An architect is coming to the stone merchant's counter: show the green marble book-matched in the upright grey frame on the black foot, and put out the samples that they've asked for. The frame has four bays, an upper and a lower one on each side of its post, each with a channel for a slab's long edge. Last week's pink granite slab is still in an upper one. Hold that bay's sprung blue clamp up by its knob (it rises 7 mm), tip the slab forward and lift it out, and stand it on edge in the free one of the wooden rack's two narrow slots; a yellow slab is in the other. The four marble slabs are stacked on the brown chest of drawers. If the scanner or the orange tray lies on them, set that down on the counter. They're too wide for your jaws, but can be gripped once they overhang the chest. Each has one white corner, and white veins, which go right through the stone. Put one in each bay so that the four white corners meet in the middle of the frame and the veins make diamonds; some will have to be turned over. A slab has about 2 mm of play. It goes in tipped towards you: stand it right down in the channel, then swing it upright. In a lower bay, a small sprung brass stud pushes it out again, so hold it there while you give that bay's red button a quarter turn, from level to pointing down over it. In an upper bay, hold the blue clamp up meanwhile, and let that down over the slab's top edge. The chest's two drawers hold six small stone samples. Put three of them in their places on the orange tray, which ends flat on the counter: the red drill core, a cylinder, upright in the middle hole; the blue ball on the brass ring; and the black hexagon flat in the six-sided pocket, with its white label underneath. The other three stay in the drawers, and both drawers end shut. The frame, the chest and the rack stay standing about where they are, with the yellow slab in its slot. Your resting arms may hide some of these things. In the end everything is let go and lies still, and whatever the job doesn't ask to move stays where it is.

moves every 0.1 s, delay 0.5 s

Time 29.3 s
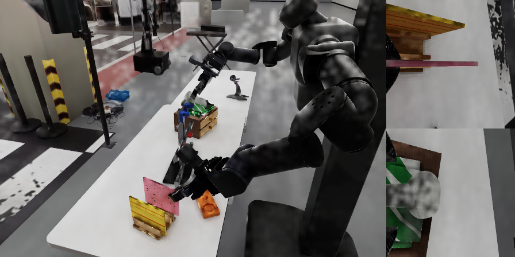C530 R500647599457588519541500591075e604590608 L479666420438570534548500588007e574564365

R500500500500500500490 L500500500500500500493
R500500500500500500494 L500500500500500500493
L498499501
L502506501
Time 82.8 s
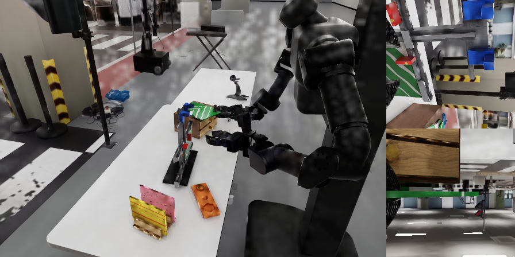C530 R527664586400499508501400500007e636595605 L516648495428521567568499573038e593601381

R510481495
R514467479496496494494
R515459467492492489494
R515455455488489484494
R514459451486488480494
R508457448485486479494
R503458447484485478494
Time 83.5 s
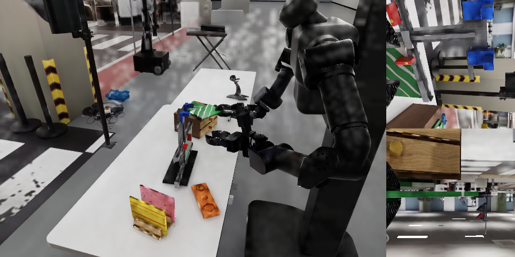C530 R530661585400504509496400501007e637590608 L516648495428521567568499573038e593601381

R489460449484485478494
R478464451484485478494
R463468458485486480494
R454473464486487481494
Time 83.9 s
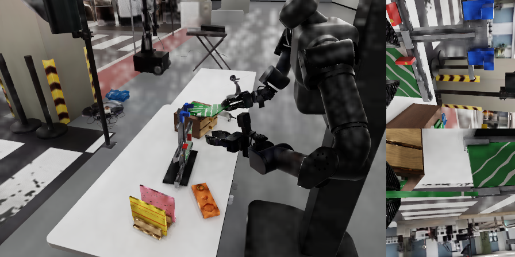C530 R537649571404528495471405513007e637571618 L516648495428521567568499573038e593601381

R449479472487489484494
R450483476488491486494
R453487482490494488494
R458490484491495490494
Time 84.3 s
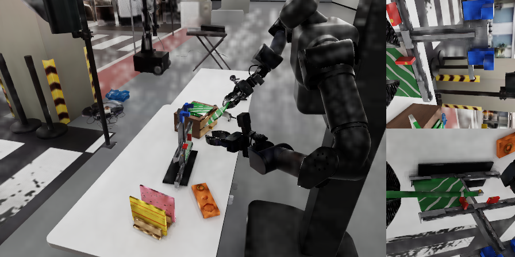C530 R537639548431562463428434524007e630554622 L516648495428521567568499573038e593601381

R462495491495497494494
R464498497498498497494
R471499501
R477499502
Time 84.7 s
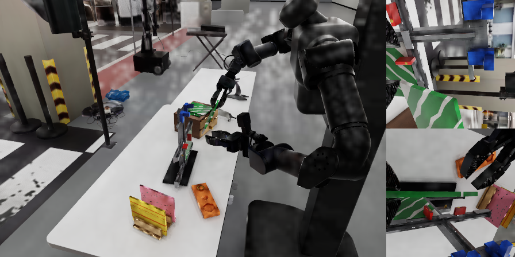C530 R522635535458569441409462520007e621577617 L516648495428521567568499573038e593601381

R488499501
R494498500
R497498500
R497498500
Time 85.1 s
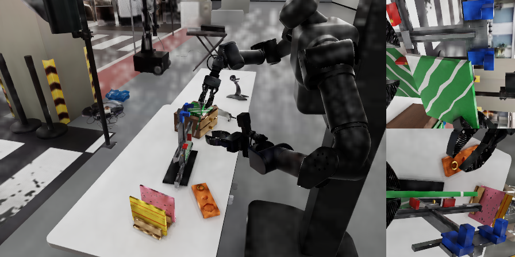C530 R510634532469569435405473517007e607588611 L516648495428521567568499573038e593601381

R498498500
R498498500
R498498499
R499499499
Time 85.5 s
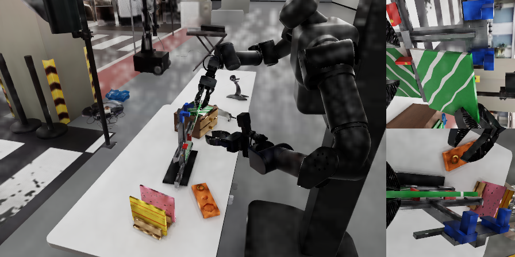C530 R505634533469569435405473517007e603589609 L516648495428521567568499573038e593601381

R499499500
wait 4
R495498502498500501494 L499496502500498500500
R490497503 L498491504500496501500
R488499504 L498483509502493503500
R488499502 L498480511503490504500
R493501500 L499475515503488504500
R497502498 L498472516503486504500
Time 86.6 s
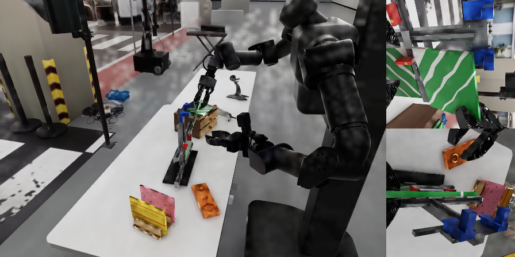C530 R504634532468568434406472517007e603589609 L516648495428521566568499574038e594601382

R500503497 L498470518504485505500
R500503497 L498471517504486505500
R501504499 L499474516503487504495
R502506500 L498475514503488504495
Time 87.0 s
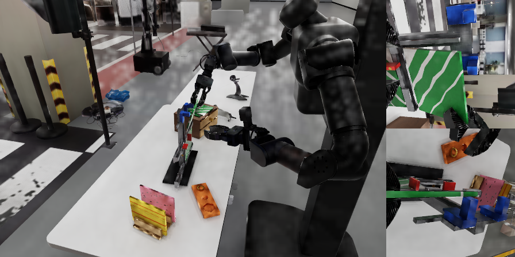C530 R500633533467567434406472518007e601590608 L514642498419516557558501582038e596606387

R503508500 L498478514503490503500
R503509500 L497482512502491503500
R501508501 L493485510501492503500
R500507501 L490489509501494502500
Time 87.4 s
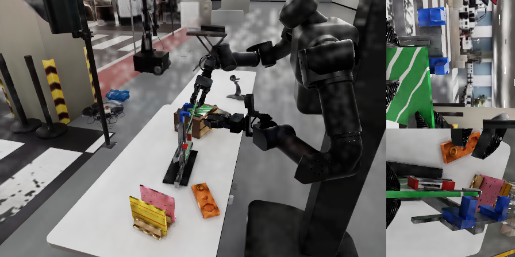C530 R500634532467567434406471518007e600590607 L512630503408508538539502592038e601614399

R499506501 L488494507501497501500
R499505500 L488498505
R498504500 L489500502
R498503500 L491500501e487501500
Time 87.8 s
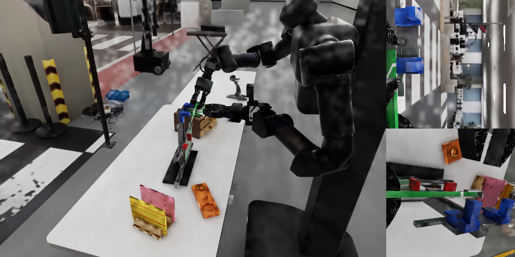C530 R500636532467567434406471518007e600591607 L510622508403502524524500597034e603620412

R499502500 L495500500e490500498
hold
L502500501
L502500501
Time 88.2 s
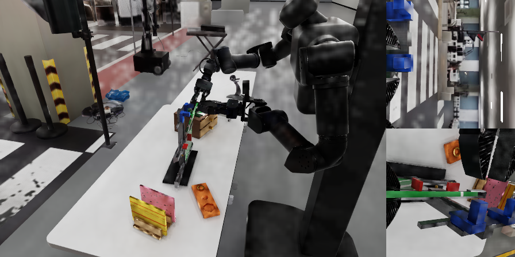C530 R500638533467567434406472518007e600591607 L506620511402501521521499598034e601622418

hold
hold
hold
L493500501
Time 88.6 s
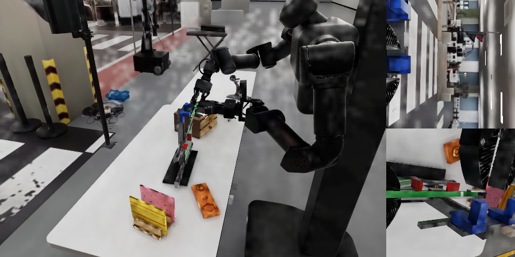C530 R499638532468567433406472517007e600591606 L503620511402501520520499598034e598622418

L485500503
L478499504500500500495
L477499504500500500495
L481500502500499500495
L486500501e483499502
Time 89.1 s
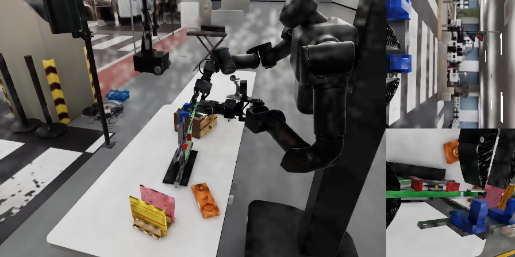C530 R499638532468567433406472517007e600591606 L504620511402501520520500598034e598622418

L492501501499500500470e486499499
L497499501499501501470
L500501501500500500480
L500501500500500500484
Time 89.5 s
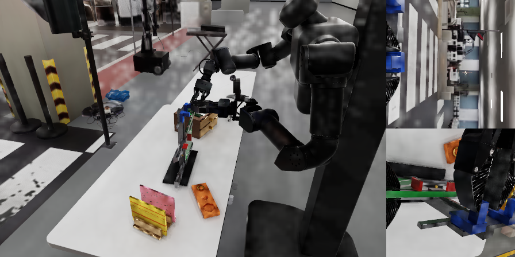C530 R499638532468567433406472517007e600591606 L496620513402501521521499598030e594622421

L500501500500500500484
L500501500500500500484
L500495500
L500489500
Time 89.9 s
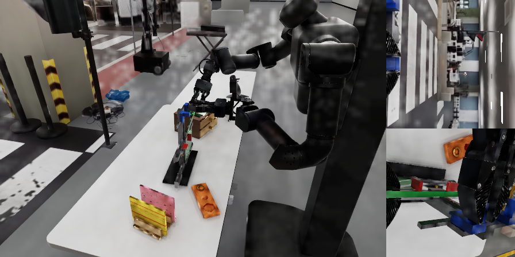C530 R499638532468567433406472517007e600591606 L494619513402501520520500598016e590622421

L500490500
L500495500
L500497500
L500497500
L500497500
L500497500
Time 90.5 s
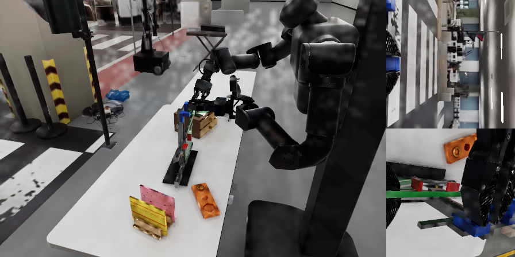C530 R499638532468567433406472517007e600591606 L494618513402501520520500598016e590622421

L500497500
L500497500
L500497500
L500497500
L500497500
L500497500
L500497500
R497501501499501497494 L500498500
R495500501498501494494
R493500502498501491494
R492500502498500489494
R491500502498501489494 Le492499497
R491500502498503489494 Le491498497
R492501502499503491494
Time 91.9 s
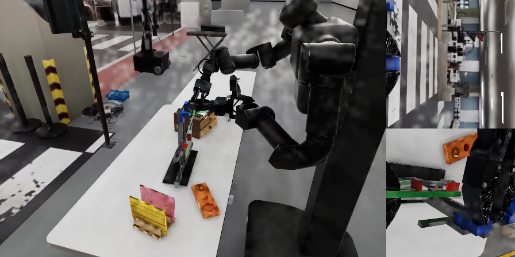C530 R499638533469567433405474518007e598591606 L494618513402501520520500598016e590622421

R493501502499501492494
R495501502499500494494
R496501501499501495494
R498501501500501497494
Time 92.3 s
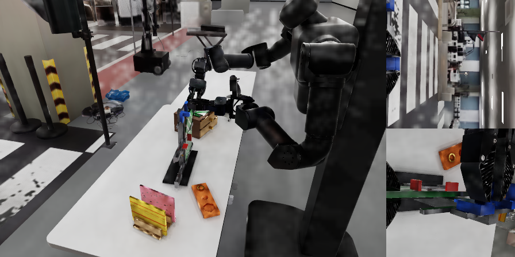C530 R496638533479569431402489519007e591591603 L494618513402501520520500598016e589622421

R498501501
R498501501
R498501501
R498501501
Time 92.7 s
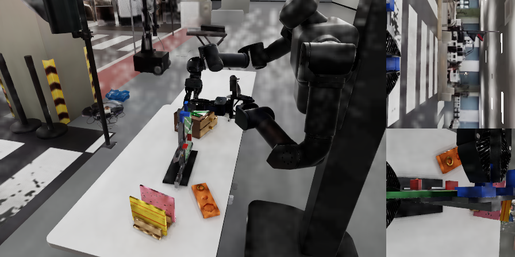C530 R494638533485570430402499520007e586590600 L494618513402501520520500598016e588622420

R498501501
R498501501
R498501501
R498501501
R498501501
R498501501
R498501501
R498501501
R498501501 L500504501
R498501501 L500508501
R498501501 L500511500
R498501501 L501513500
R498501501 L501509500499500499516
R498501501 L500506501499500499516e495499498
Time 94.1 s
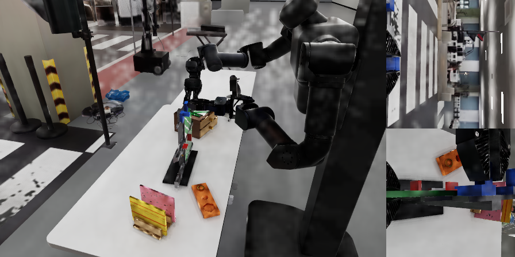C530 R494638533486570430402501520007e585590600 L494618513402501520520500598016e588622420

R498501501 L500506501499500499514e495499498
R498501501 L500505500499500499506
R498501501 L500506499
R498501501 L500506499
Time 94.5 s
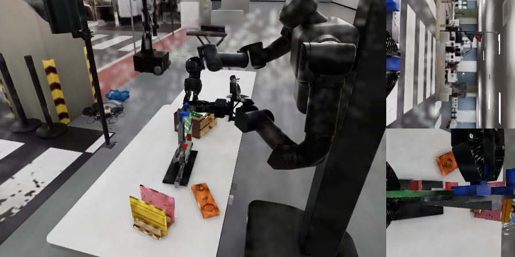C530 R494638533486570430402501520007e585590599 L493619513402499520520499598016e588622421

R498501501 L500504500
R499501501 L500503500
R499501501
R498501501
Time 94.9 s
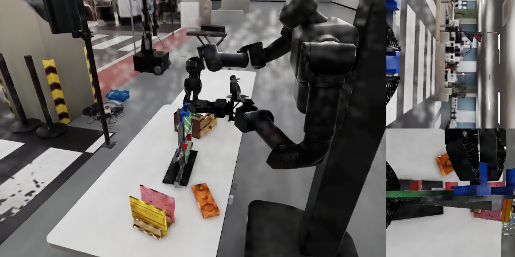C530 R494638533486570430402501520007e584590599 L494620513402500520520499598030e588622421

R498501501
R499501501
R499501501
R498501501
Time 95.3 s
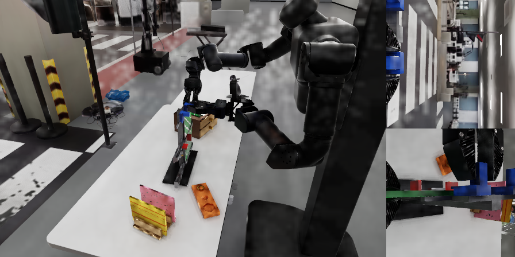C530 R494638533486570430402501520007e584590599 L494621513402501520520499598031e588622420

R498501501
R499501501
R499501501
R498501501
R498501501
R499501501
R499501501
R499501501500501500518 L511496498
R498501501500501500518 L522492496
R500493509500501500519 L532495489499504498500
R504485515500500500510 L536500482499506497500
R505475527500502500509 L531514469498511495500
R507469532499503500506 L526525462497515493500
R510480532500515501500 L521529453495515493500
R514494528500526501500 L522527455496516492500
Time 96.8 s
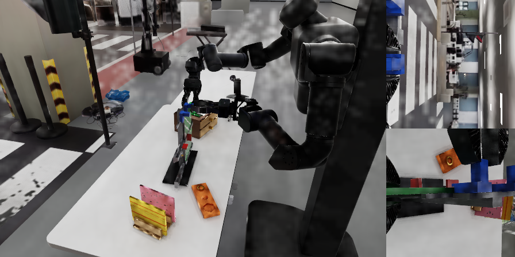C530 R493638534486570430402501521021e585589600 L499619511402501521521500598031e589621416

R523509521500530499517 L521527457496515493500
R522514519500533499517 L519525460496514494500
R523515516500534500514 L516523467496511494500
R523515517500533500507 L512519472497509496500
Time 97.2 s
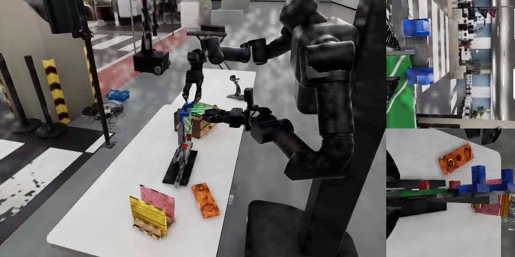C530 R495630543485570430403502523031e588586605 L510625501406508534535501594031e593613397

R523515516499533500500 L510513481498507497500
R522514516498534500500 L506511485498505498500
R522514516498534500500 L503504494499503499500
R521514517498534500500 L501502497
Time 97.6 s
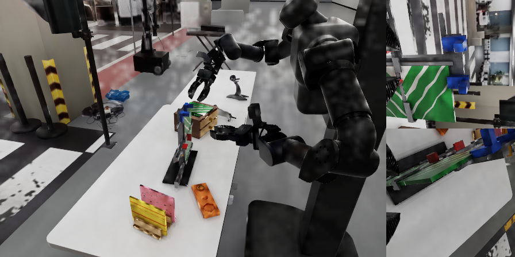C530 R500632555451570448427500568046e608590609 L519637482419521555556500583031e590590373

R520514516498535500500e520533427
R520514516498535500500e520522431
R520516517498535500500
R521517515498535500500
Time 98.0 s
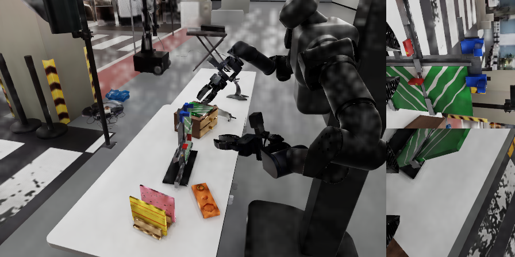C530 R508639563432570479469499595050e622608593 L523642475425526561563500577031e587580368

R520516512499532500500
R518515509499530501500e517497480
R514514507499522500500
R511513502498514499500
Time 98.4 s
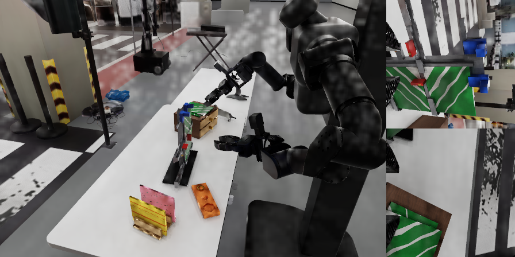C530 R516644572430570516521499598050e630621564 L523642474426526561564500577031e587580368

R505505501499508500500e502500502
R501503498e502500505
hold
hold
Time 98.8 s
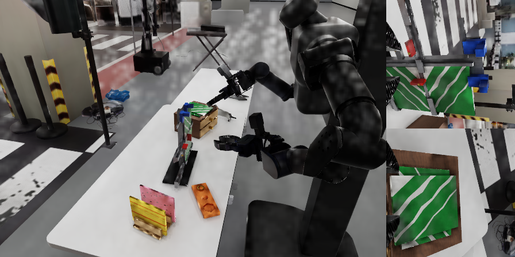C530 R523649579444569546563499578050e635622547 L523642474426526562564500577031e587580368

hold
R490502507499498499500
R481504515497497497500
R468505530497496495500e457503536
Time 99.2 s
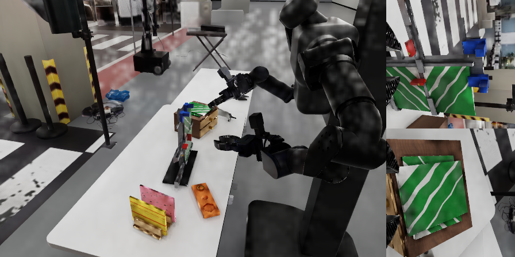C530 R525651580449569551570500571050e637622546 L523642474426526562564500577031e587580368

R459506538496494495500e448499550
R454506546497494494500
R453506544496494493500
R452505542495494494500e446476554
R454504542495494494500e451467557
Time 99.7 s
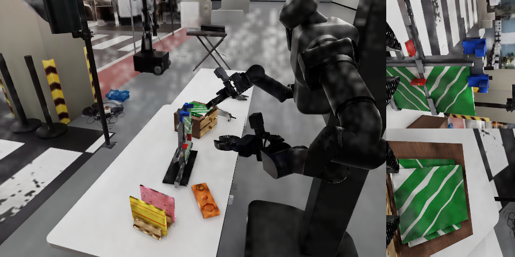C530 R520654582449573546567500574050e629623550 L523642474426526562564500577031e587580368

R461507537497495495500
R465508528498496496500
R476513517
R484514511
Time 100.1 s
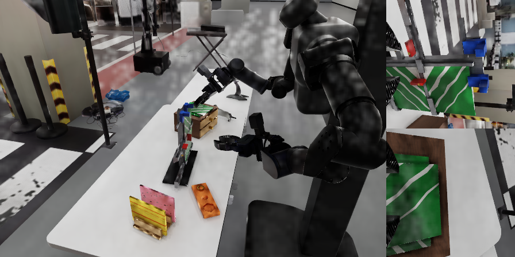C530 R505657595452580537560499580050e610621566 L523642474426526562564500577031e587580368

R497513502
R504508499
R509504495
R512503492
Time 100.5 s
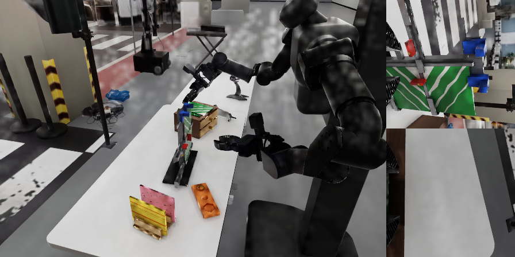C530 R487661610455585528553500585050e593609584 L523642474426526562564500577031e587580368

R515502489500498500500
R517502488
R517502490500498500500
R515502491
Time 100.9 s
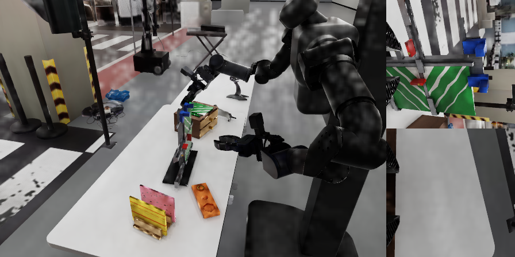C530 R486665611455585528553500585050e591607585 L523642474426526562564500577031e587580368

R510492494
R505483497
R510475493498501503500
R519472488496502506500e524508499
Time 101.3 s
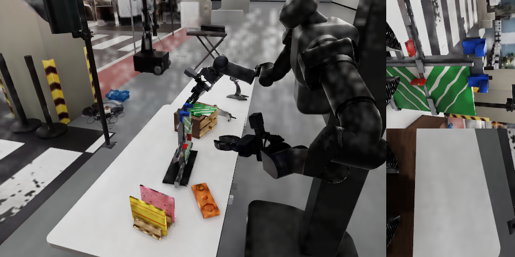C530 R491665607454585528552500586050e596610583 L523642474426526562564500577031e587580368

R536482480494504508500e548514493
R547489475494505510500
R554494470493506510500
R555492469492506510500
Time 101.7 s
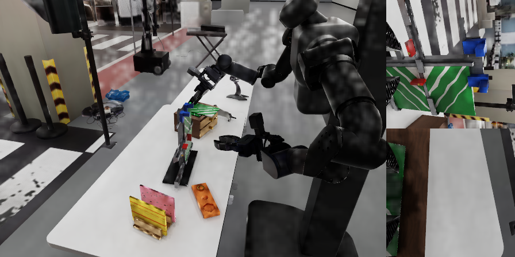C530 R495661604454585527551500586050e601612582 L523642474426526562564500577031e587580368

R551492472493505509500e575495479
R547493475494505509500e574486483
R540495478495504507500
R535497481495503505500
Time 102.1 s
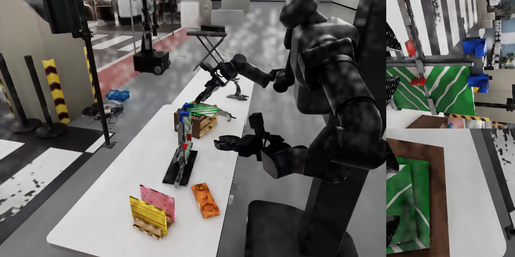C530 R509653595445580522555514583050e619617577 L523642474426526562564500577031e587580368

R525497488497503504500e538481494
R519498492498502502500e530481504
R511500493
R504501497
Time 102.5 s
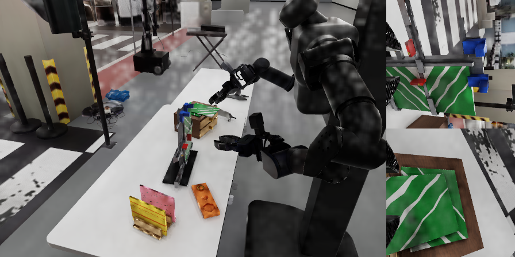C530 R525650585436574519557529577050e644617569 L523642474426526562564500577031e587580368

hold
hold
hold
R501502499494501504500
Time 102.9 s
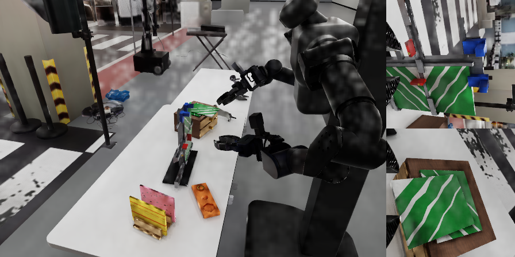C530 R536649579432571518558537573050e661610565 L523642474426526562564500577031e587580368

R502504499488501507500
R508511502479502511500e524481502
R508513504473502515500e526478504
R513521507473505515500
R510520507473507516500
R507521505474511518500e507496488
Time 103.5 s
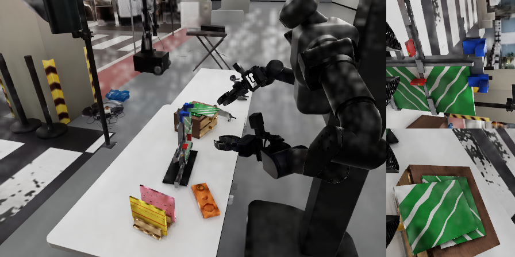C530 R536648577429569512555544571050e664608564 L523642474426526562564500577031e587580368

R505521508476515518500e502500490
R504525501479517518500
R500524502482520518500
R496521502489520515500e483516471
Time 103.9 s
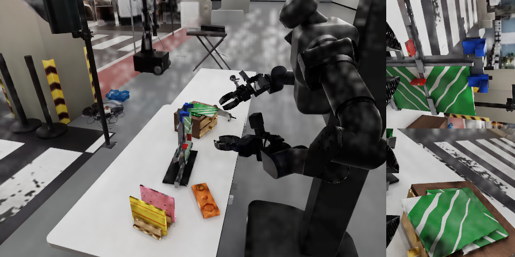C530 R537652576414550491541579545050e671603562 L523642474426526562564500577031e587580368

R494518504494519512500e482515480
R493515500497515509487
R492513499499513507487
R494508501501510505483e485509496
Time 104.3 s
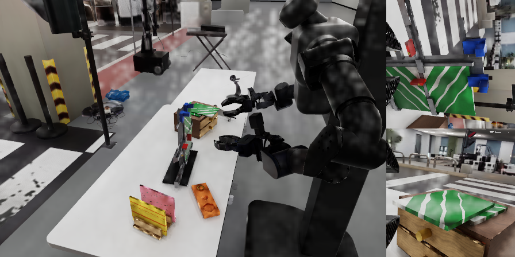C530 R538658579402521500521597510050e671604554 L523642474426526562564500577031e587580368

R495506500500506504489e491506505
R497504498500502502493
R498502498
hold
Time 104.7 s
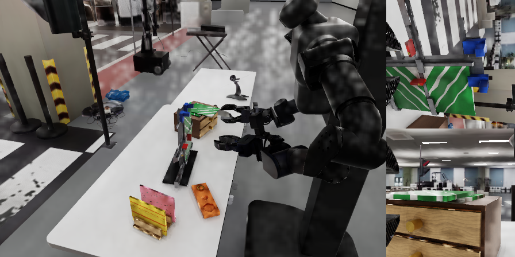C530 R537664581403505524505600500045e664610544 L523642474426526562564500577031e587580368

hold
hold
hold
R491499505
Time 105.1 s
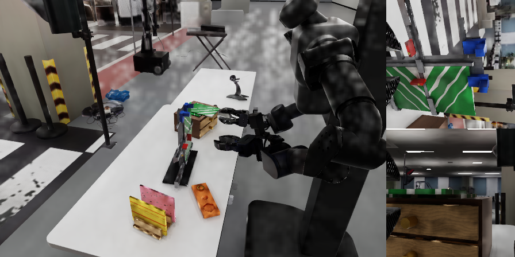C530 R535666581405500532500600500032e660612543 L523642474426526562564500577031e587580368

R482499510
R476496514500500500493e487508523
R475496515500500500493e487507529
R480497508501499500494
R485498505
R493500503500500500476
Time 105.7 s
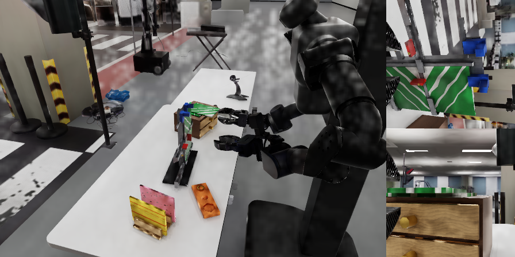C530 R533667582405500532500600500031e659613544 L523642474426526562564500577031e587580368

R497500502500500500477e499500511
R500501501500500500485e501499510
R499499499500499500494
R499500499500499500494
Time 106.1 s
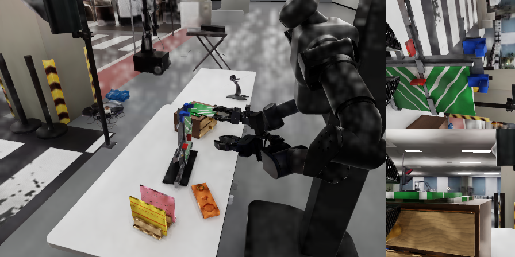C530 R525665587405500532500600500024e654616551 L523642474426526562564500577031e587580368

R500499500500500500494
hold
hold
hold
